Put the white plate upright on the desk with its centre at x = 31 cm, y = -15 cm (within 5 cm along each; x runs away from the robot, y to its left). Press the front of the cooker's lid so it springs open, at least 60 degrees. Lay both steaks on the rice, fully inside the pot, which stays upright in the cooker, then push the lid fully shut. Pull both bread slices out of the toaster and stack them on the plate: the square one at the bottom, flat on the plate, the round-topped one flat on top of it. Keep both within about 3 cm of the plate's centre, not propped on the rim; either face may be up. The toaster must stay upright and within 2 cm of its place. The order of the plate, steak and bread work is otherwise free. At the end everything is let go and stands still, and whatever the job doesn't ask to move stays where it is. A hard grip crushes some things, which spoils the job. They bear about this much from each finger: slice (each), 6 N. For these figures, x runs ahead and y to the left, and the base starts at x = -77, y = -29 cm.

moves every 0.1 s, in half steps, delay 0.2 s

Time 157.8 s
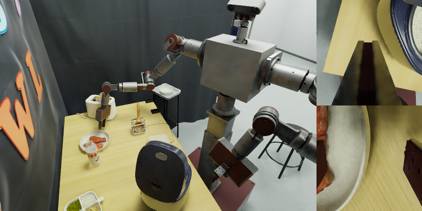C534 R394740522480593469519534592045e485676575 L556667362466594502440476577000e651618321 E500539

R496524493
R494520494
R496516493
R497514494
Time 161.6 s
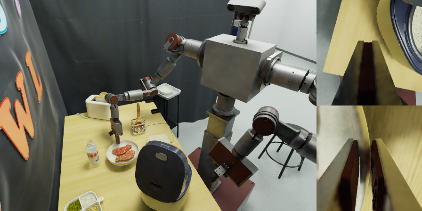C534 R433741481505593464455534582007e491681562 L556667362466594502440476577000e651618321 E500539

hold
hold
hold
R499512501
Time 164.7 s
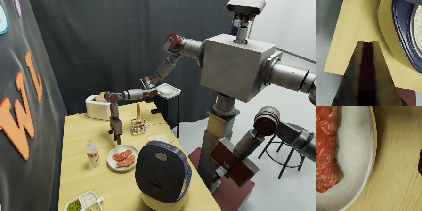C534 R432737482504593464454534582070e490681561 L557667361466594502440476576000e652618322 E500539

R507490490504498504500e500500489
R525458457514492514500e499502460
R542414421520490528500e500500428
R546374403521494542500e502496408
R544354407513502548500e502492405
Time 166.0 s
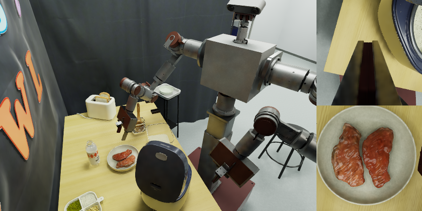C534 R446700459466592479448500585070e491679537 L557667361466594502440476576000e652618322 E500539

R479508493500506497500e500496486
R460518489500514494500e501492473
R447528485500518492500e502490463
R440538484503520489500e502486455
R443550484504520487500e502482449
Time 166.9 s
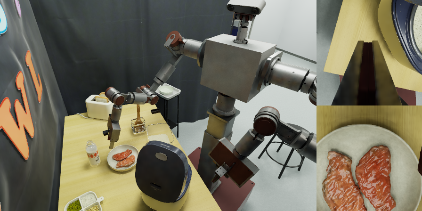C534 R428715455475596489468502595070e491675523 L557667361466594502440476576000e651618322 E500539

R511576480507506481500e509478453
R521568481507504484500e508478457
R526556481507502487500e508482466
R525542485504500490500e505486474
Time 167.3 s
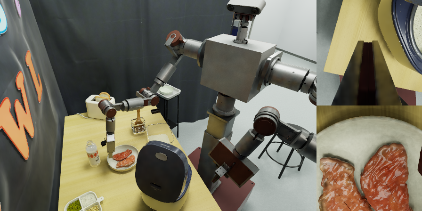C534 R428732451487599496476501597070e493670513 L557667361466594502440476576000e651618322 E500539

R517522491501498493500e503492486
R507508496e500496494
hold
hold
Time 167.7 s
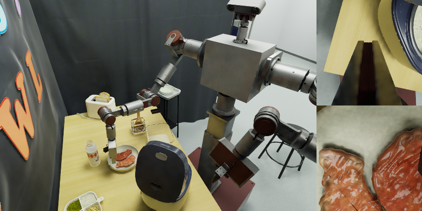C534 R432739449494600499476500597070e494667508 L557667361466594502440476576000e651618322 E500539

hold
hold
R500506500501500501460
R501510501501500501460
R500512500500498500460
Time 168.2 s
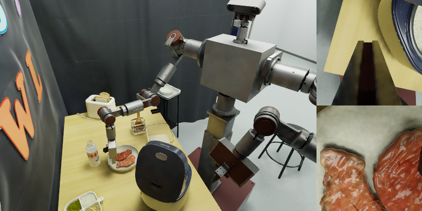C534 R432739449494600499476500597061e494667508 L557667361466594502440476576000e651618322 E500539

R499512501500498500465
R499512501500498500479
R500512500
R500510500
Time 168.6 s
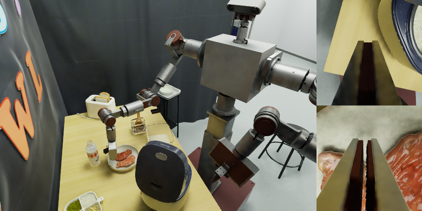C534 R431741449493600499475499597001e494667508 L557667361466594502440476576000e651618322 E500539

R500510500500498500500
R500514500
R500516500
R500520500
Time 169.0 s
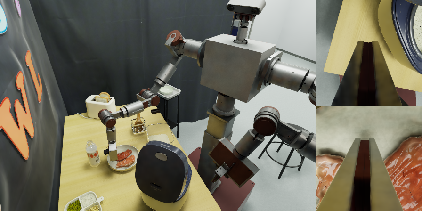C534 R431744449493600499474499596000e494667508 L557667361466594502440476576000e651618322 E500539

R499522501
R499522501
R500522500
R500512508
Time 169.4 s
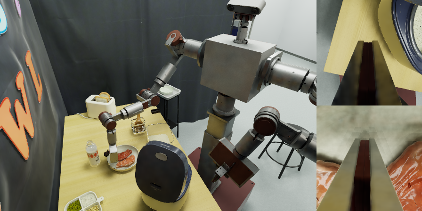C534 R431748449493600499473499596000e493667509 L557667361466594502440476576000e651618322 E500539

R499502518
R496500524
R498502526
R498502526
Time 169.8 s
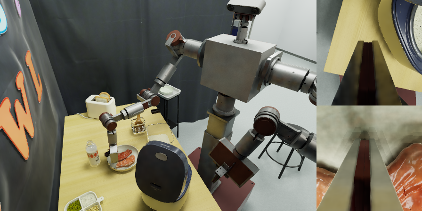C534 R431750451493600499473499596000e494669510 L557667361466594502440476576000e651618322 E500539

R498502523
R498500523
R498500523
R499490513
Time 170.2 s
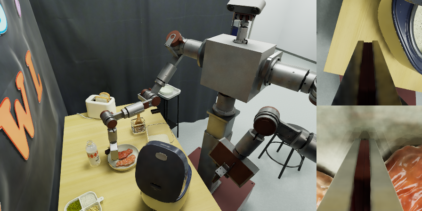C534 R431750456493600499473499596000e495671514 L557667361466594502440476576000e651618322 E500539

R500478503
R500474497
R501476496
R504484504500500500540
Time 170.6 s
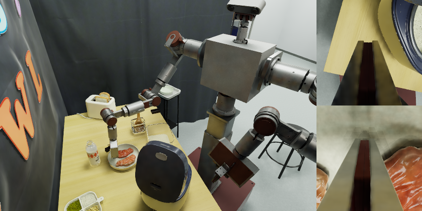C534 R430748459493600499473499596000e495672515 L557667361466594502440476576000e651618322 E500539

R507492510500502500540
R509498511500502500540
R509498511500504500539
R509498511500504500526
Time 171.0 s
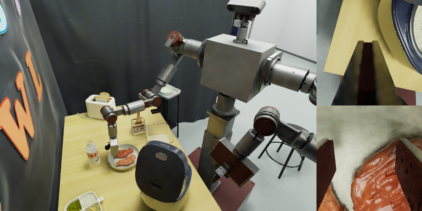C534 R431744460493600499474499597045e496673516 L557667361466594502440476576000e651618322 E500539

R507496510500502500507
R504496510
R503498506
R506494508500504500500
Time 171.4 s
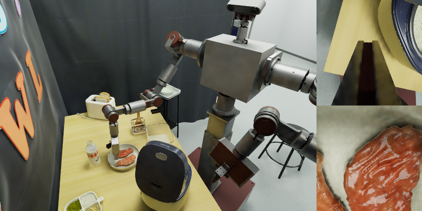C534 R433744462493600499476499597077e498675517 L557667361466594502440476576000e651618322 E500539

R509488511
R506484508
R503482503
R501488501
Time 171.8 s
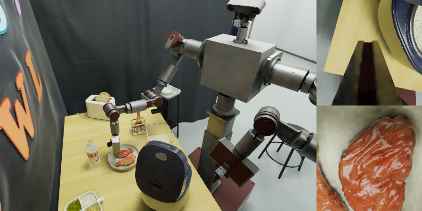C534 R434742463493600499478499597077e499676519 L557667361466594502440476576000e651618322 E500539

hold
hold
hold
hold
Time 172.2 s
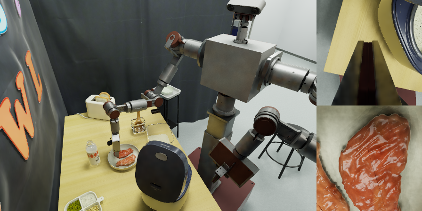C534 R434740464493600499478499598077e499676519 L557667361466594502440476576000e651618322 E500539

R503508503
R506518506500502500500
R507522507
R506522508
R504520507
R503520503
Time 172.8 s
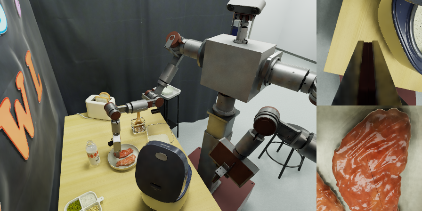C534 R435743465493600500478499598077e500677520 L557667361466594502440476576000e651618322 E500539

R503518500
R503518500
R509512503
R514508505
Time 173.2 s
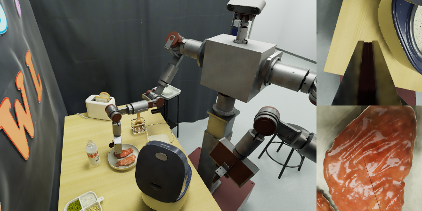C534 R436747465493600500478499598077e502678521 L557667361466594502440476576000e651618322 E500539

R516506507499500499495
R516504507499500499495
R510506501500500500495
R504508496500500500495
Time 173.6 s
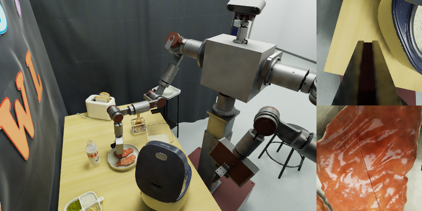C534 R438749467493600499479499598074e503679522 L557667361466594502440476576000e651618322 E500539

R503506494500500500495
R501506493
R501504496500500500495
R500502500500500500495
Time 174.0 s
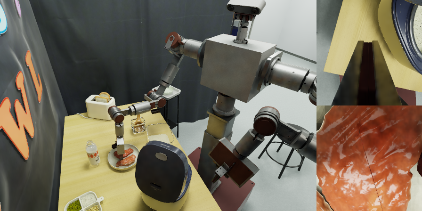C534 R439750466494600499479500598069e504680522 L557667361466594502440476576000e651618322 E500539

R500500500500500500495
R500500500500500500495
R500500500500500500495
R499500499500500500495
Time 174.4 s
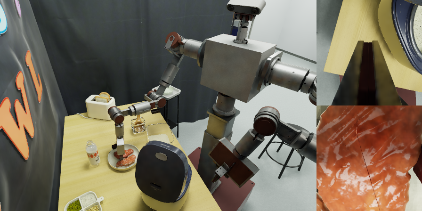C534 R440750466494600499479500598063e504679522 L557667361466594502440476576000e651618322 E500539

R500500500500500500495
R500500500500500500495
R500500500500500500495
R500490500500500500509
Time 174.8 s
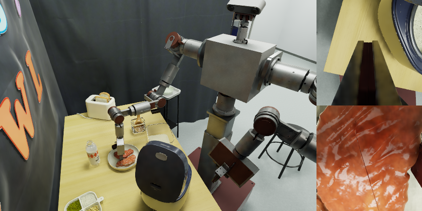C534 R440750466494600499479500598060e504679522 L557667361466594502440476576000e651618322 E500539

R500478500
R500474500
R499472499
R500472500
